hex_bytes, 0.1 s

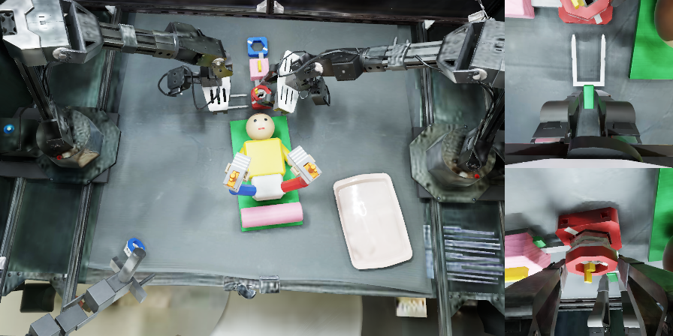R 38 868 451, -53 84 9, -15 1 -99, 43. L -74 886 435, -7 100 -1, 12 0 -99, 13. Camera 909, 1 96 28, 100 -1 0

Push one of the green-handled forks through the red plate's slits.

7F78067F7800800800FFF7EE8038167F67F67FBFFF
